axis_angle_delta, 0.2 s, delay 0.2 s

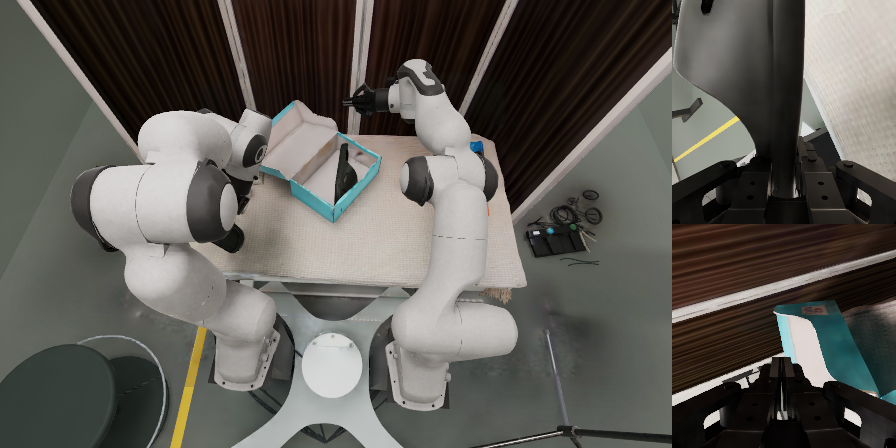R 796 28 189, 15 94 -32, -30 -26 -92, 2. L 275 342 183, -62 30 -73, 64 -35 -69, 11. Camera -184 -6 1106, 47 3 -88, 10 -99 2

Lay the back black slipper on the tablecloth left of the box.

right position: -0.7 0.0 -0.1; rotation: -0.99 -0.03 0.15 3.4; gripper: 1.5
left position: 0.0 0.0 -6.4; rotation: 0.66 0.22 0.71 1.6; gripper: 0.0
